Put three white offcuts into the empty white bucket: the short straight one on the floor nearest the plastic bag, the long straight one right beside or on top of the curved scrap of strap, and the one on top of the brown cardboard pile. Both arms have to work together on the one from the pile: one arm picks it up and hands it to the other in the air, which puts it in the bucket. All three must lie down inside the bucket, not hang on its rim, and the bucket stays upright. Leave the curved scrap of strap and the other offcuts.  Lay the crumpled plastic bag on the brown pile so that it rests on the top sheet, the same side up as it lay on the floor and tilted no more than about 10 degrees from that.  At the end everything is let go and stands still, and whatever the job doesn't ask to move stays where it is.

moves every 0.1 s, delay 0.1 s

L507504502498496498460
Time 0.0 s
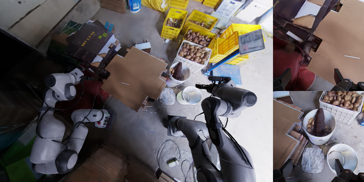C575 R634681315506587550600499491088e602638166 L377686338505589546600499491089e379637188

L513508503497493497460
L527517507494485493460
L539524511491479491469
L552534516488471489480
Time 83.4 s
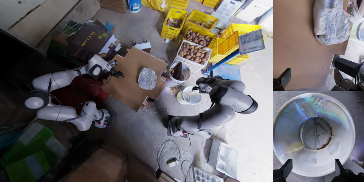C575 R688785328495600492400495508088e638632275 L450717350552584486581446479088e333632277

done
